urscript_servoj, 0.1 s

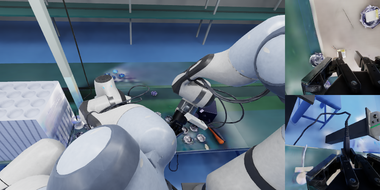R joints 13 2 -6 -153 39 113 -38, 243 -141 93, -55 51 -66, -6 77 64, 16. L joints 63 -56 -96 -150 -77 123 -59, 365 144 44, 1 -1 -100, -100 6 -1, 35. Camera -87 10 742, 71 -4 -70, -2 -100 4
servoj([0.2182, 0.0339, -0.1044, -2.6666, 0.6721, 1.9782, -0.6658]) # right
rq_move(209) # right
servoj([1.0931, -0.9732, -1.6795, -2.6234, -1.3416, 2.1395, -1.0302]) # left
rq_move(155) # left

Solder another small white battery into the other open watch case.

rq_move(255) # right
servoj([1.1553, -0.9921, -1.7160, -2.5918, -1.3410, 2.1367, -1.0756]) # left
rq_move(153) # left
